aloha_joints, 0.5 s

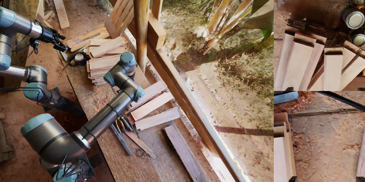R joints 109 -60 70 -100 -90 24, 620 42 189, -1 0 -100, 10 100 0, 81. L joints 73 -126 113 -103 -82 -16, 375 367 402, 46 1 -89, 0 100 0, 88. Camera 481 -303 1100, 15 27 -95, 87 -50 0
[1.268, -2.198, 1.970, -1.803, -1.426, -0.273, 1.00, 1.899, -1.039, 1.219, -1.745, -1.574, 0.422, 0.93]

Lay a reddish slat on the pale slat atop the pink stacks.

[1.268, -2.198, 1.970, -1.803, -1.426, -0.273, 1.00, 1.722, -1.065, 1.327, -1.826, -1.574, 0.128, 0.93]
